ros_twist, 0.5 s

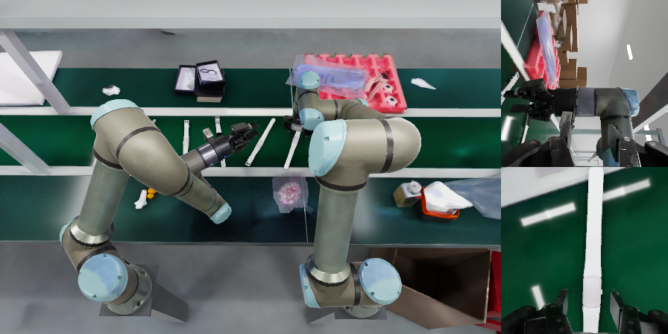R 619 -219 36, 0 0 -100, 33 94 0, 50. L 500 -37 231, 58 -82 0, 0 0 100, 44. Camera -161 -36 1083, 51 1 -86, 1 -100 -1

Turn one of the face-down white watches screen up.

right_twist: {linear: {x: -0.002, y: 0.007, z: -0.037}, angular: {x: 0.00, y: 0.00, z: 0.00}}
right_gripper: {position: 0.050}
left_twist: {linear: {x: 0.000, y: 0.000, z: 0.000}, angular: {x: 0.00, y: 0.00, z: 0.00}}
left_gripper: {position: 0.044}
